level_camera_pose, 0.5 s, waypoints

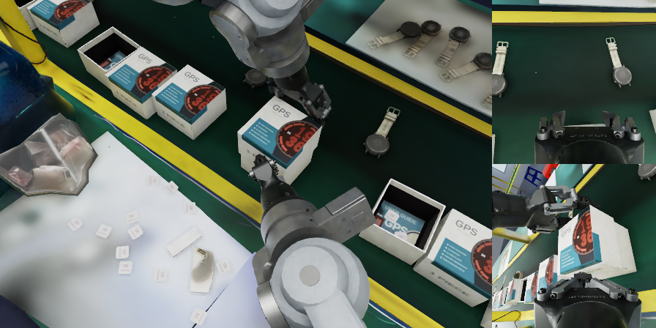R 22 558 351, -17 52 84, 46 79 -40, 0. L 109 573 445, 33 94 14, 72 -15 -67, 62. Camera 646, 0 86 52, 100 0 0
R506639338483552584546579460000 L527643361533594514572485433062

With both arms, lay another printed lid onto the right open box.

R508641339485551585545580460000 L526647360531594512572485433062
